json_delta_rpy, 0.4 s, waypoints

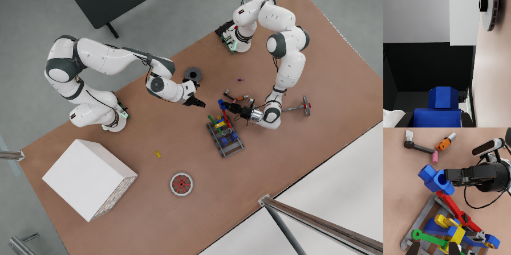R 284 -28 294, 32 48 -82, 76 38 53, 27. L 330 129 126, -83 -56 0, 1 -1 -100, 44. Camera 547 -258 1466, -16 9 -98, 56 83 -1

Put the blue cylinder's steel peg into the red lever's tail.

{"right": {"position": {"x": -0.1, "y": 0.5, "z": 0.9}, "rotation": {"roll": 0.0, "pitch": 0.1, "yaw": 0.1}}, "left": {"position": {"x": 1.1, "y": 0.0, "z": -16.2}, "rotation": {"roll": -0.1, "pitch": 0.4, "yaw": -0.6}, "grip": 0.04}}
